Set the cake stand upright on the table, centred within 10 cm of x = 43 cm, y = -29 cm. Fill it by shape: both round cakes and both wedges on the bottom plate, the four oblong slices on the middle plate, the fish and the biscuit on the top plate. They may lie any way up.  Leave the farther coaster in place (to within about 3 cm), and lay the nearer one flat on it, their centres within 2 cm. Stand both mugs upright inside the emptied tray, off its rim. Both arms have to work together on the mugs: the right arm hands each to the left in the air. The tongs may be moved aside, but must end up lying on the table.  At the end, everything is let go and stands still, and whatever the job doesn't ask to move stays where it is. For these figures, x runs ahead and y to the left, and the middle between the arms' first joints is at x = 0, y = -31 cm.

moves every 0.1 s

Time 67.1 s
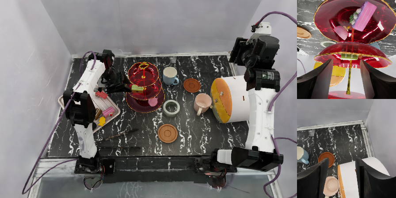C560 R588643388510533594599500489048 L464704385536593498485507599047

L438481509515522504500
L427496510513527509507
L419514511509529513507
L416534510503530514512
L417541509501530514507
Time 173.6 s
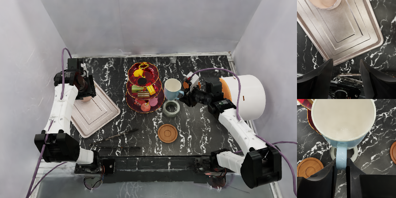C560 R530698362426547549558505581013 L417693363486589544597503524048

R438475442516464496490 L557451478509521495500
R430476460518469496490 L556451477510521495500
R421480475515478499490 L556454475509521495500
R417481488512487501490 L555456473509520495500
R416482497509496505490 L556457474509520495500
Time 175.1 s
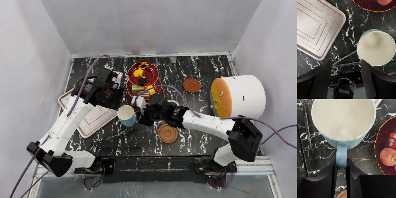C560 R478708337419556518524504597013 L450685347507588547596507474049

R488468508507500511490 L514482505508500490500
R488468508507500510490 L514482504507500490500
R488468508507499510490 L515482504507501490500
R488468508507499510490 L515482504507501490500
R488468507507499510490 L515482504507501490500
R488469507507499510490 L515482504507501490500
R488469507507499510490 L515482504507501490500
R488469507507499510490 L514483504507501490500
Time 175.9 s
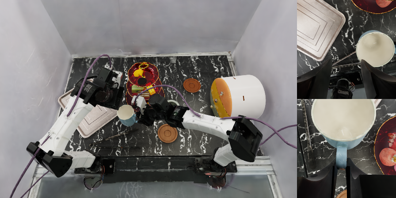C560 R478707337419555518524504597013 L450685347507588547597506475049

R488469507507499510490 L512484503506501491500
R488469507507499510490 L509488502505501494500
R489470507507499510490 L507493501502501496500
R491474506506499509490 L507495501501502497500
R495481503504499506490 L506496501501501497500
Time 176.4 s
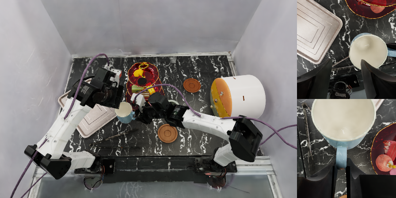C560 R476703339416550520524502597013 L452682348511585551597502476049

R498487501503499504490 L506496501501502497500
R499489500502499503490 L506496501501502498500
R499489500502499503490 L505496501501502498500
R499489500502499503490 L505496501
R499489500502499503490 L505496501
R499489500502499503490 L505496501
R499489500502499503490 L505496501501502498500
R499490500502499503490 L505496501
R500491500502499503490 L505496501
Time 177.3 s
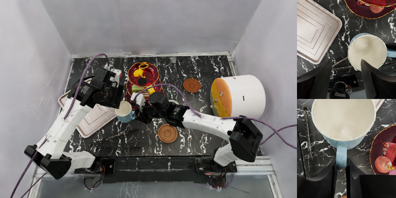C560 R475702339415548520524502597013 L452682348512585551597501475049

R500493500 L506496501501502498500
R500495500 L505496501
R501498500 L505496501
L505496501
L506496501501502498500
L509505504502504497500
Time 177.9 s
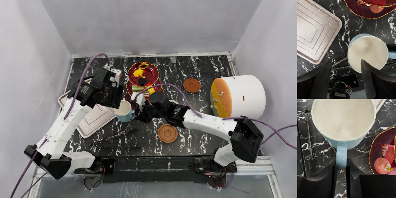C560 R475700339414547520524501597013 L452682348512585552597501475049

L512514507502505495500
L510524507501505496500
L508531505499506497500
L504527503499505499500
R501503501 L501522501499504500500
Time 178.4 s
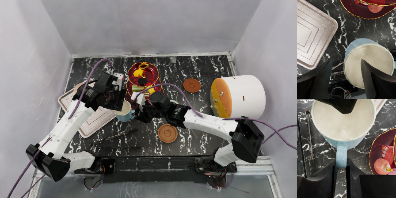C560 R475699339413546520523501597013 L454691348515585550596498473049

R501503500 L501512501500503500460
R501503500 L501506501501503500460
R501504500 L502503501501503500461
R501504500 L502503500501503500488
R501504500 L504503499500503499494
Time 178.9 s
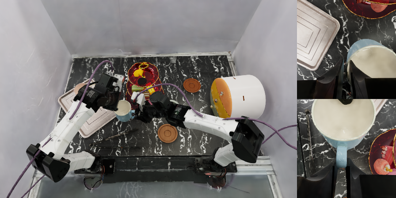C560 R475699339413546520523501597013 L453693349514585550596501472007

R501504500 L504502500500502498494
R501504500 L504502500500502498494
R501504500 L504502500
R501504500 L504502500
R501504501 L504502500
R501504500 L504502500
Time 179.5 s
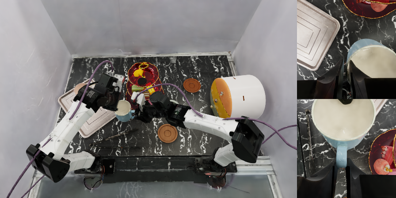C560 R475699339413546520523501597013 L452693349514585550596501472006

R501504500 L504502500
R501504500 L504502500
R501503500 L504502500
R501503500 L504501500
R500503500 L503500500
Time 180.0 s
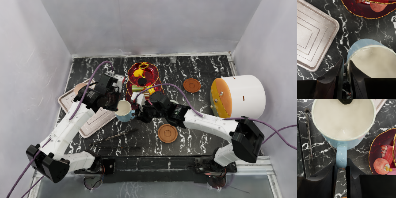C560 R475700339414546520523500597013 L453693349515585550596500471006

R500502500 L503500500
R500502500 L503500500
R500502500 L503500500
R500502500 L503500500
R500502500 L503500500
R500502500 L503500500
R500502500 L503500500
R500502500 L503500500
L502500500
L502500500
hold
L502499500
L502499500
L502499500
L502499500
hold
R500501500499501500538 L503496502501500498494
R500501500499501500538 L505492504503500497494
R501502500499501499534 L505491505503500497494
R505512497497500495500 L500491507505498499494
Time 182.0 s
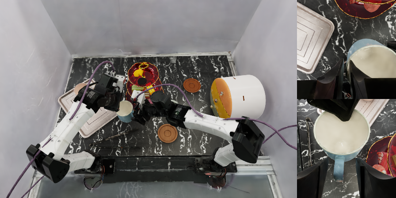C560 R473695340411539522523498597050 L455693348520585549595496469006

R508518495495500492500 L497491508505497500494
R509521494495500491500 L495492507505497501494
R527520488492500488500 L495492506505497501494
R544519481490499485500 L495492506504497502494
R563517479487506483500 L488493509505492502494
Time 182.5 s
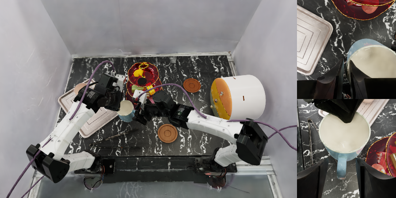C560 R476691339410538522523498597050 L456693349521584549595495468006

R574520480484513480500 L480495513505486502494
R573541480476526474500 L473496515505483503494
R568562480468537469500 L467498517505480503494
R562581480464545463496 L466499516505480504494
R559588478463547459500 L465499515505480504494
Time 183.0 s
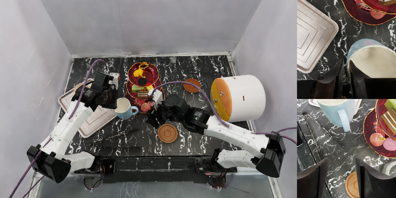C560 R493692333424553538551512585048 L451694352516584552598493482006

R554581479470542456493 L461499517506479504494
R550570482476537454495 L455500519507476504494
R543558484482527456494 L438506525507470505494
R540550485486519459500 L423510530507464506494
R539542487489513463500 L411515532506460507494
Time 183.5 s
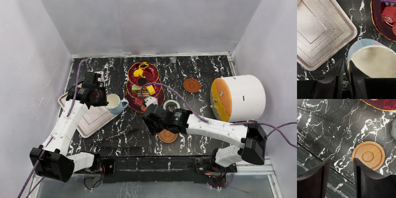C560 R496709329460582541578507562040 L434699358500584555599492512006

R539536488491509465500 L406518532506459508494
R539531488493507466500 L416523528505464508494
R540529488493505465500 L426524523505468508494
R540530487493504462500 L449527516505477507494
R541531488493503459500 L466529511505484507494
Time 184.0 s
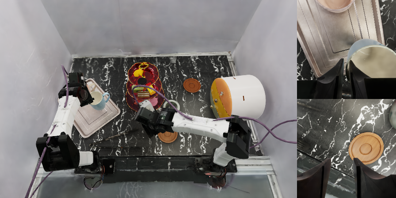C560 R497716328479590538582494557040 L411712365479584551588494547006

R539539488493501458500 L479527506503490507494
R539546488493500458500 L483522503502493507494
R538544490495500465500 L485511503503494506494
R536537491496500472500 L486504502504495506494
R535521493498501478500 L486500499502495506494
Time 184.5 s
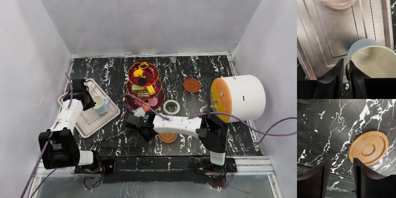C560 R496729326499594534579480558040 L410722364478584549587494548006

R535512494498501481500 L486500497500496506494
R537511493498501480500 L486499495499496506494
R539512492497500479500 L486501493497496506494
R539512492497500479500 L486500493497496506494
R539511492497500479500 L486500494498496506494
R540512492497500479500 L486499494498496506494
R540512492497500479500 L486499494498496506494
R540512492497500479500 L486499494498496506494
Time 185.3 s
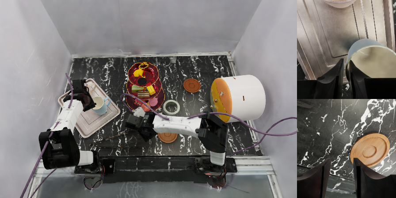C560 R495729327497594535579481558040 L410723364478584549587494549006

R540512492497500478500 L486499494498496507494
R540511492497500478500 L486500494498496507494
R539510492497500479500 L487500494498496506494
R538508491497500481500 L487499494498496506494
R537506491497500481500 L487499494498496506494
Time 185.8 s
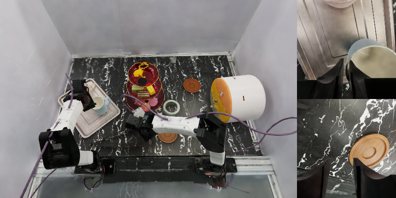C560 R496731327499593536579479557040 L410723364478584549587494549006

R537506491497500481500 L487500494498496506494
R536505491497500482500 L487500494498496506494
R536505491496500482500 L487499494498496506494
R536505491496500482500 L487499494498496506494
R536505491496500482500 L487500494498496506494
R536505491496500482500 L487500494498496506494
R536505491496500482500 L487500494498496506494
R535505491497500482500 L487499494498496506494
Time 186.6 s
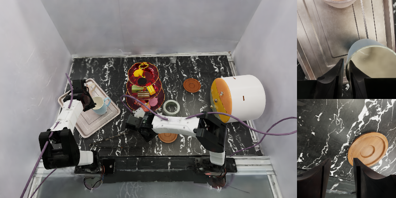C560 R497731327501594535579477557040 L410723364478584549587494549006

R532505491497500484500 L487500494498496506494
R527502492497500486500 L487500494498496506494
R522500493497500489500 L487499494498496506494
R520499493497500490500 L488500494498496506494
R519498494497500491500 L488500494498496506494
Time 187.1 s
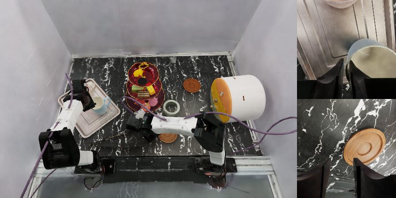C560 R500733327507594535577473558040 L410723364478584549587494549006

R519498494498500491500 L488500494498496506494
R519498494498500491500 L488499494498496506494
R522508492497500489500 L488500494498496506540
R525518491497500488500 L489500494498497506540
R529524489496500486500 L490500494498497505535
R529524489496500485500 L492500494498498504500
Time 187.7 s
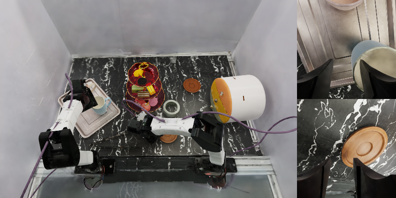C560 R503737326511593534576470558040 L408723364475584549586496550045

R522516492497500489500 L494500494498498503500
R516510494498500492500 L495501494497499503500
R513507496498500494500 L495485491496499503500
R512507496498500494500 L496470487495499503500
R513509496498500493500 L496454486495499503500
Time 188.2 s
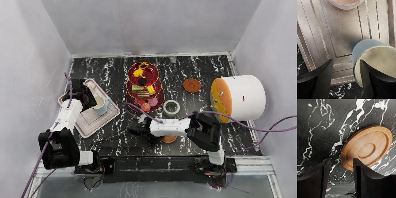C560 R506741325515593533574468559040 L408719364475584548586497551045

R513511495498500493500 L496443487497499503500
R514514495498500493500 L496446486496499503500
R515516495498500492500 L496454484494499502500
R515516495498500492461 L496471486493499502500
R515516495497501492461 L495484489493499502500
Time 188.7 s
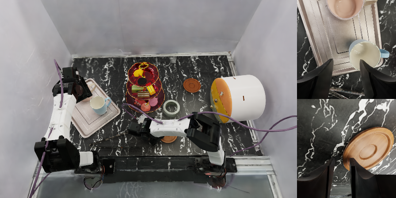C560 R505742325515593534574467559017 L408699365474581553586495551045

R517514495497501492474 L496497489492499502500
R515513492495501493494 L496502489492499502500
R516513492495501493494 L497502490493499502500
R515513492495501493494 L496500492495499502500
R515513492495501493494 L496500493495499502500
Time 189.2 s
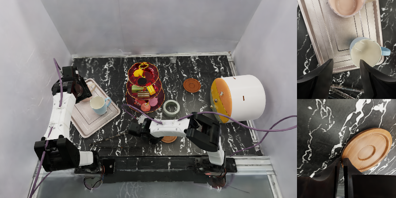C560 R505742325515592535573466558007 L408700364474582550586496551045

R516513492495501493494 L496499493495500503500
R518494492495502492494 L496499493495500503500
R520474491495502491494 L496499493495499503500
R525459497497505491494 L496499493495499502500
R528446502500509493494 L496499493496499502500
R542444517505519496494 L496499494496500502500
R558445529510527498494 L496499494496500502500
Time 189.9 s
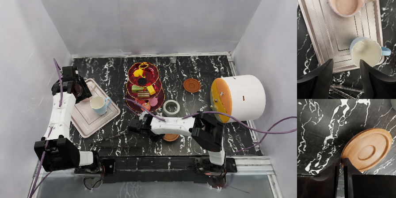C560 R508733328518592535578465551007 L407700364474583550586496551045

R567453547510527502494 L497499494496500502500
R569463557507522505494 L497499494496500502500
R565472563501510506494 L497499494496500502500
R555477568498499508494 L497499494496500502500
R544483573495488505494 L497499494496500502500
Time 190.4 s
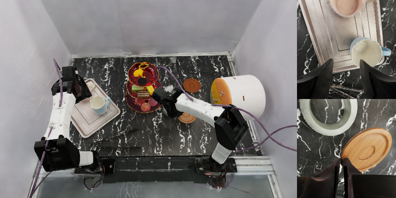C560 R531722354519591537593471523007 L407700364474583550586496552045

R536488574492480502494 L497499494496500502500
R527490578491475499494 L497499494496500502500
R522496581491472496494 L497500495497500502500
R522504573489472493494 L498501496497500502500
R523508566488473491494 L498501497
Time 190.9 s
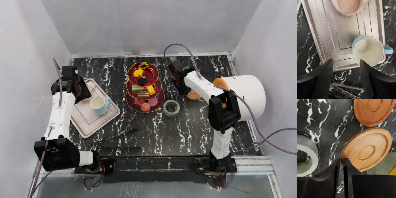C560 R542722385515592536588471538007 L407699363473583548586498552045

R519510555490477492494 L499501498
R516512545491480493494
R511518525492484495494
R507523514493488498494
R503524499493492498494
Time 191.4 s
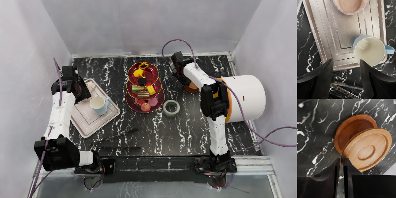C560 R548730405516593534577467554007 L407699363472584547585499552045

R500524492493494499494
R500518489493496499494
R500512488493497499494
R499505491495497500494
R499502492495497500494
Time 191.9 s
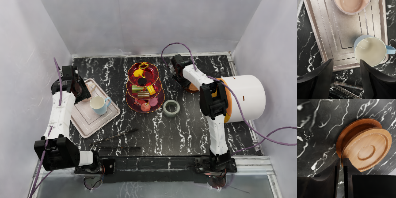C560 R548735405516593533576467556007 L406699362472584546585500552045

R499502491495497500494
R499501491495497500494
R499501490495497500494
R499501490495497500494
R499501490495497500494
R499501490494497500494
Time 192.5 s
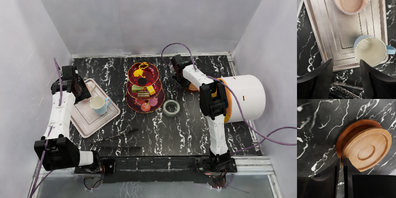C560 R548735405516593533576467556007 L406699362472584546585500552045

R499501490494497500494
R499501490494497500494
R499501490494497500494
R499501490494497500494
R499501490495497500494
R499500492496497500494
R499499495497498500494
R499499496
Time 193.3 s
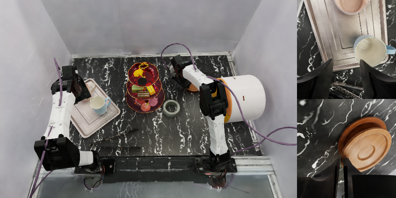C560 R548736403516594530575469559007 L406699362472584546585500552045

R499499497
R499499498
R499498499
R499498499
R499499499
R499498499
R499498499
R496497506501500501494
R494496513
R495503511
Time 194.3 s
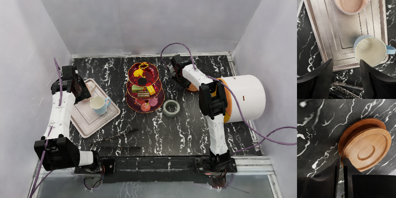C560 R548736404516594530574469559007 L406699362472584546585500552045

R497509505499500500494
R499509497
R500506497
R499504498
R499502498
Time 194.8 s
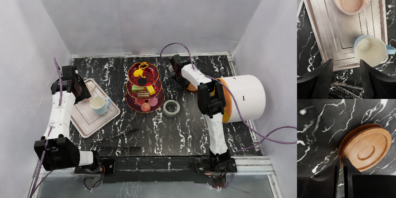C560 R547738406516594529574469559007 L406699362472584546585500552045

R499502498
R499502498
R499502498
R500502498
R500502498
R500502498
R500502498
R500502498
R500502498
R500502498
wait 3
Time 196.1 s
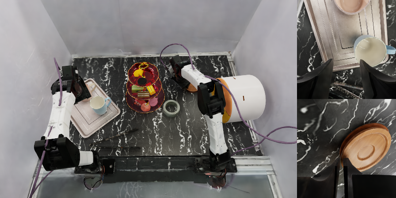C560 R547738405516595528574469560007 L406699362472584546585500552045

R499499501
hold
R499499501
R500499502
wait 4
R501500502
R501501502
R501501502501500500518
R501501502501500500518
R501501501500500500517
R502502500
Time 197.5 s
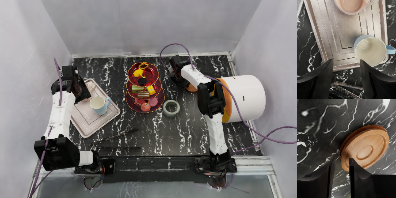C560 R547738406515594530574469559024 L406699362472584546585500552045

R502502499
R502502499
R502502499
R504487494498500499500
R506472489496500498500
R506456487496500499511
R505441488498500499511
R505435488501500500533
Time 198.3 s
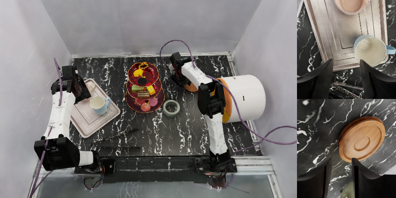C560 R547733404517595526574470560034 L406699362472584546585500552045

R506432484501500500526
R504442488503500501529
R502453495504500502512
R502468497504500501508
R502477496
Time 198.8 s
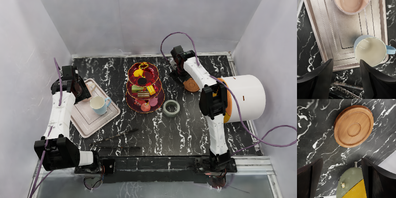C560 R548720403516595527574470560070 L406699362472584546585500552045

R502480496
R502480497
R501480497
R501480498503500501500
R501480498503500501500
R501480498503500501500
R501480498503500501500
R501480498503500501500
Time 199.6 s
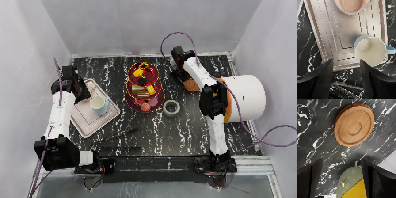C560 R548720402517595526574470560070 L406699362472584546585500552045

R501480499503500501500
R500482500504500501500
R500488500
R501495500
hold
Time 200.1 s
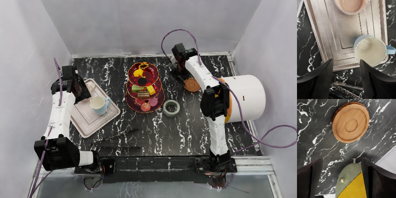C560 R548715402515594530574469559070 L406699362472584546585500552045

R501502500
R501502500
R501502500
R501502500
R501502500
R501502500
R501502500
R501502500
R501502500
R501502500
R501502500
R501502500
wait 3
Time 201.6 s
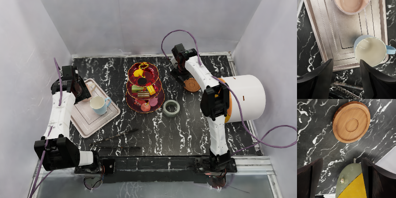C560 R548715402516594529574469560070 L406699362472584546585500552045

hold
hold
hold
hold
hold
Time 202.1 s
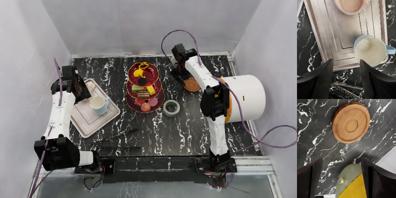C560 R548715402516594529574469559070 L406699362472584546585500552045

done
